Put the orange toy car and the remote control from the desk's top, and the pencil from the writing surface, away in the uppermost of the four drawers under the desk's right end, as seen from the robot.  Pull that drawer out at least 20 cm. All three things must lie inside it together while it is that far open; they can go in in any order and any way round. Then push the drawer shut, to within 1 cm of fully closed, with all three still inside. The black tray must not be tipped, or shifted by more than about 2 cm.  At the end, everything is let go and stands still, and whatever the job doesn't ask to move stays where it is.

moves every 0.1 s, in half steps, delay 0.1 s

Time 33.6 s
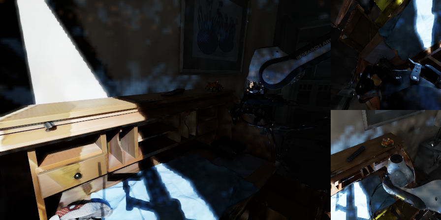C512 R591560430495597523401493509089e658464319

R395386573517508490500
R387394576519508489500
R378402577520508488500
R371410576520508488500
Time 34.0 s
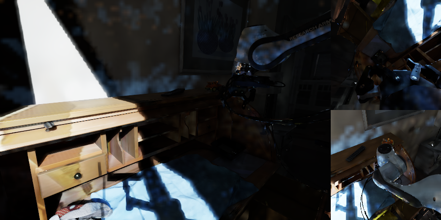C512 R577540434498595531401495509089e655464322

R361418580522510486500
R354424584523510488500
R389454575517510490500
R400470575515508493500
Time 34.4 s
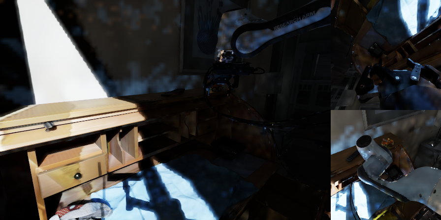C512 R560526439503591541401499510089e647465329

R410476576515508493500
R406472576517508494500
R418480566516508495500
R411482566515508498500
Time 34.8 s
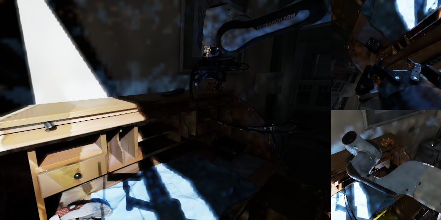C512 R549520444506588547401501511089e639467337

R406484569517510497500
R398482574518510496500
R411490569515508498500
R406496569516508500500
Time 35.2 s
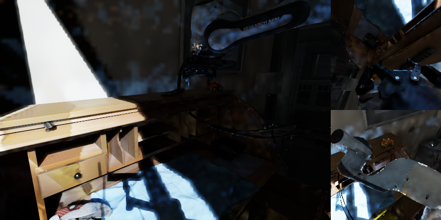C512 R539515448508584553401502513089e631470343

R405500574518508499500
R400498578520510497500
R409504570516508500500
R414512566516508500500e409580565
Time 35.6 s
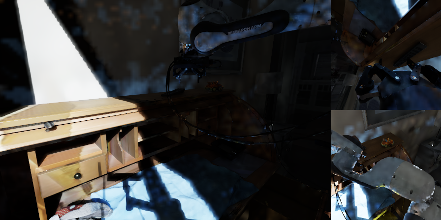C512 R528512453510581558401502514089e622476349

R425518565516508500500
R433522559516508500500
R440524555513508502500
R449524550511508503500
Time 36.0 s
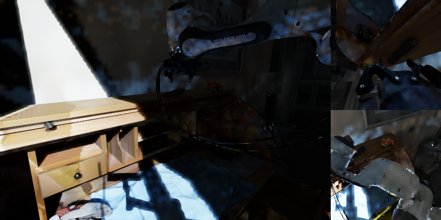C512 R519512457511577563401502515089e613482354

R455522546511508503500
R461522543510506501500
R464522541510506501500
R465524538510506501500
